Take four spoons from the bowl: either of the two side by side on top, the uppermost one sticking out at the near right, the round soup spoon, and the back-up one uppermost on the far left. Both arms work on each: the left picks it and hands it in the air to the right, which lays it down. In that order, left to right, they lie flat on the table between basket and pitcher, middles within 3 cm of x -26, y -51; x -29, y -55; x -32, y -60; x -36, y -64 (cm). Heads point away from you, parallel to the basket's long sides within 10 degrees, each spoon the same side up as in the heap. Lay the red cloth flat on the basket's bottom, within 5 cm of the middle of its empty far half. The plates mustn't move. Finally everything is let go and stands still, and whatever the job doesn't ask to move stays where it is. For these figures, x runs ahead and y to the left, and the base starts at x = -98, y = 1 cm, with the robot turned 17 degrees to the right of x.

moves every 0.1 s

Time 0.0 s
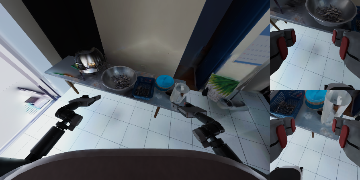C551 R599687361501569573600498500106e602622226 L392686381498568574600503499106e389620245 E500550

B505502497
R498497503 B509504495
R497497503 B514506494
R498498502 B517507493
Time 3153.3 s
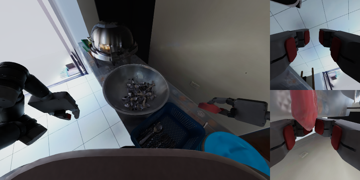C550 R643653345453561564465420550007e660586229 L398646312490599507403491478032e380590284 E500550

R487477494497499497500
R486477494498500497500 L500499500500500500508
R484478493498500497500
R482480493497499498500
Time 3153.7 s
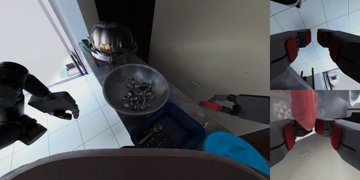C550 R637643343455565562463424553007e661582224 L398646312490599507403491478023e380590284 E500550

R479480493496499497500 L500499500500500500506
R477480493496500497500
R475481492496499496500
R475482492496499496500 L500500500500500500505
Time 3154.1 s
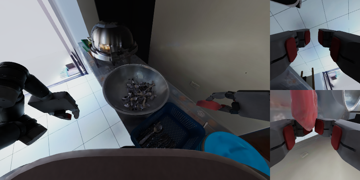C550 R627634339458571557459429558007e663577224 L398646312490599507403491478031e380590284 E500550

R476482492497499497500 L500500500500500500506
R476481493497500497500
R486489496498500498500
R497497499 L500499500500500500509
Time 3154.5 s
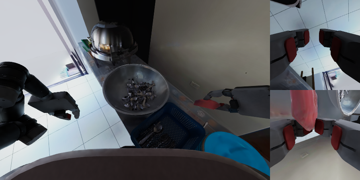C550 R619628337460574554457433560007e665574226 L398646312490599507403491478033e380590284 E500550

hold
hold
L500500500500500500506
hold
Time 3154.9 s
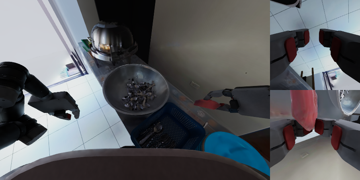C550 R619628337461574554457433560007e665574226 L398646312490599507403491478029e380590284 E500550

hold
L500499500500500500505
L500499500500500500506
hold
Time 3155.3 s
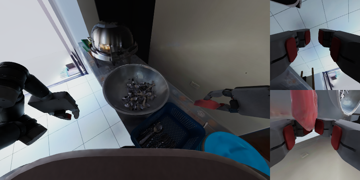C550 R619628337461574554457433560007e665574226 L398646312490599507403491478028e380590284 E500550

hold
L500500500500500500509
hold
hold
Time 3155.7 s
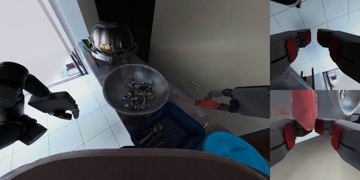C550 R619628337461574554457433560007e665574226 L398646312490599507403491478029e380590284 E500550

L500499500500500500507
hold
hold
L500500500500500500506
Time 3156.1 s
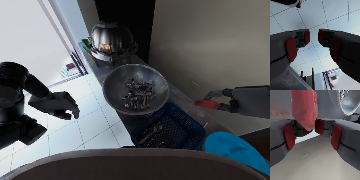C550 R619628337461574554457433560007e665574226 L398646312490599507403491478031e380590284 E500550

L500500500500500500506
hold
hold
L500499500500500500508
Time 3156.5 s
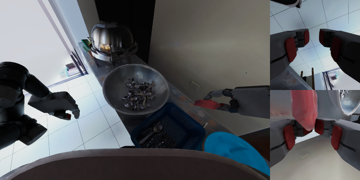C550 R619628337461574554457433560007e665574226 L398646312490599507403491478033e380590284 E500550

hold
hold
L500500500500500500507
hold
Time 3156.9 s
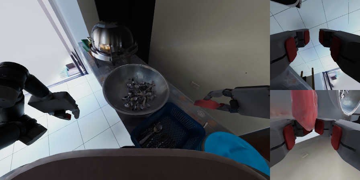C550 R619628337461574554457433560007e665574226 L398646312490599507403491478028e380590284 E500550

hold
L500499500500500500507
L500499500500500500505
hold
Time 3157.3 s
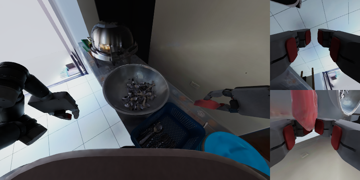C550 R619628337461574554457433560007e665574226 L398646312490599507403491478025e380590284 E500550

L500499500500500500505
L500499500500500500506
hold
hold
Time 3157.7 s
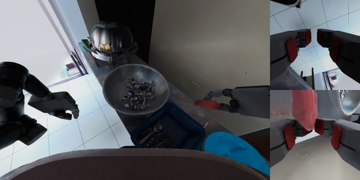C550 R619628337461574554457433560007e665574226 L398646312490599507403491478023e380590284 E500550

L500500500500500500509
hold
hold
L500499500500500500506
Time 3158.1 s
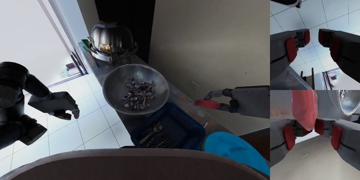C550 R619628337461574554457433560007e665574226 L398646312490599507403491478030e380590284 E500550

L501499500500500500506
hold
hold
L500500500500500500508
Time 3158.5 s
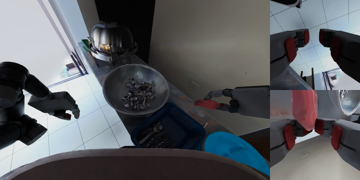C550 R619628337461574554457433560007e665574226 L398646312490599507403491477034e380590284 E500550

hold
hold
L500499500500500500509
hold
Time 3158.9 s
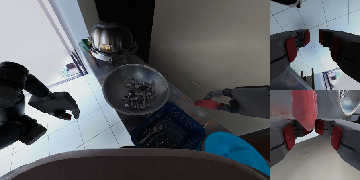C550 R619628337461574554457433560007e665574226 L398646312490599507403491477027e380590284 E500550

hold
L500500500500500500507
hold
hold
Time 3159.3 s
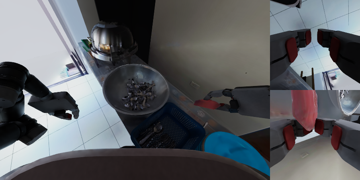C550 R619628337461574554457433560007e665574226 L398646312490599507403491477027e380590284 E500550

L500499500500500500507
L500499500500500500506
hold
L500500501500500500505
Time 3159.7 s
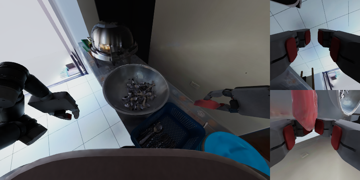C550 R619628337461574554457433560007e665574226 L398646312490599507403491477030e380590284 E500550

L500500500500500500507
hold
hold
L500499501500500500509
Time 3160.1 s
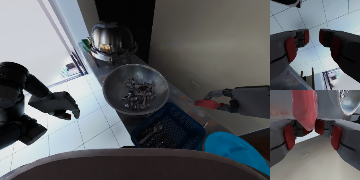C550 R619628337461574554457433560007e665574226 L398646312490599507403492477033e380590284 E500550

hold
B498504500
L500500500500500500507 B495509500
B493513501
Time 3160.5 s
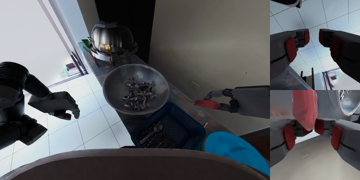C550 R619628337461574554457433560007e664574226 L398646312490599507403492477028e379590283 E500550

B492516501
L500499500500500500507 B491517500
B491517500
B491517500
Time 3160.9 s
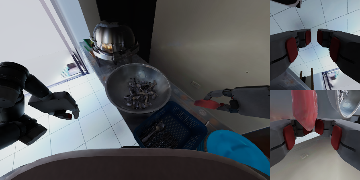C550 R619629336461574555457433561007e663575225 L397647314490599507403492478024e379592285 E500550

L500500500500500500506 B492517500
B492517500
B492517500
B492518500
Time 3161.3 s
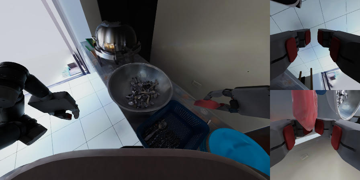C551 R616628331461574555458433561007e659574219 L394646309490599507403492479029e375591281 E500550

L500499500500500500508 B491518501
B491518500
B491518500
L500500500500500500508 B491517500
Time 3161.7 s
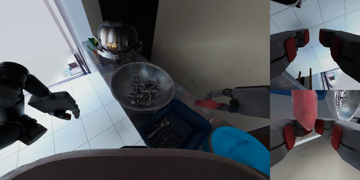C550 R615626337461574555457433561007e659572226 L394644315490599507403492478033e375588286 E500550

B492517500
B492517500
L500499500500500500507 B492517500
B492517500
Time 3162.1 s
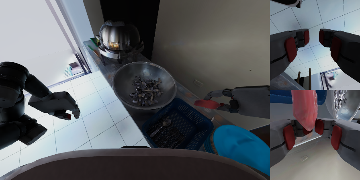C550 R617630334461574555458433561007e660575223 L395647313490599507403491479029e376592284 E500550

B491517501
L500499500500500500506 B491517501
B491518500
B492518500
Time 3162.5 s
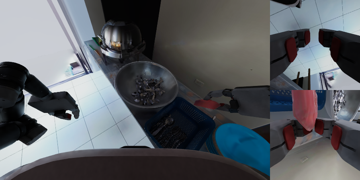C550 R620630333461574554457433561007e664576222 L398648309490599507403491478026e380593281 E500550

B492518500
L500500500500500500508 B492517500
B491517500
B491517500
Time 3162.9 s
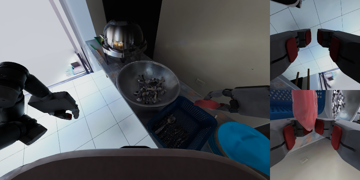C551 R618631335461574555457433561007e662577224 L396649313490599507403491479027e378594285 E500550

L500499500500500500506 B491517501
L500499500500500500505 B492518500
B492518500
B492518500
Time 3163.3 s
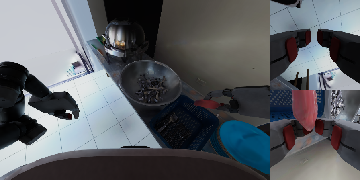C551 R621631334461574555458433561007e665576223 L400649313490599507403491479029e381593284 E500550

L500500500500500500508 B492517500
B491517500
B491517501
L500499500500500500508 B491517500
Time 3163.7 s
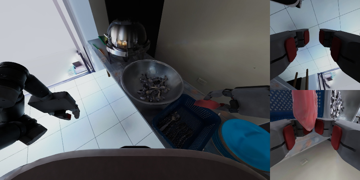C549 R617630337462574555458433561007e661575225 L396647316490599507403491479033e377592288 E500550

B491518500
B492517500
L500500500500500500506 B492517500
B492517501
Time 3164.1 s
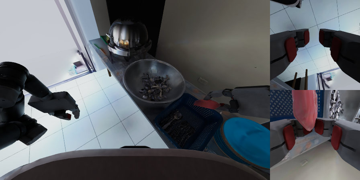C550 R617628335461574555458433561007e660573223 L395646313490599507403491479029e376590285 E500550

B494513501
L500499500500500500505 B496509500
L500499500500500500507 B498505500
hold
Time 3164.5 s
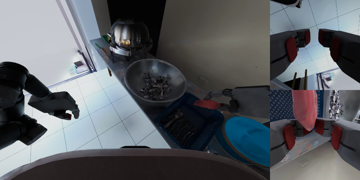C551 R619629335461574555457433561007e663575224 L397647312490599507403491478029e379592284 E500550

hold
L500500500500500500509
hold
hold
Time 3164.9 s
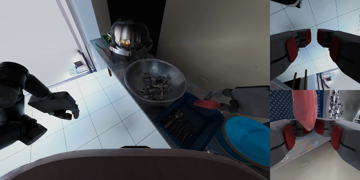C551 R619629335461574555457433561007e663575224 L397647312490599507403491478028e379592284 E500550

L500499500500500500506
hold
hold
hold
